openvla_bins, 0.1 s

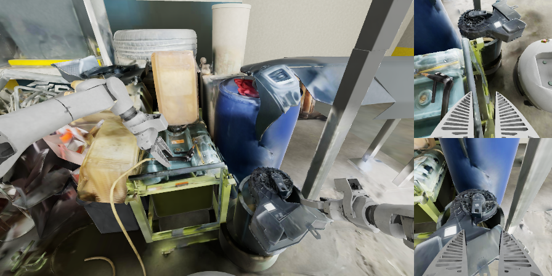R 425 251 670, -6 21 98, 100 -3 7, 74. L -164 92 714, 41 71 57, 1 62 -78, 45. Base. Camera 1221, 1 -84 -55

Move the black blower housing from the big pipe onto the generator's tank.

128 128 128 128 128 128 158 128 128 128 128 128 128 97 132 129 128
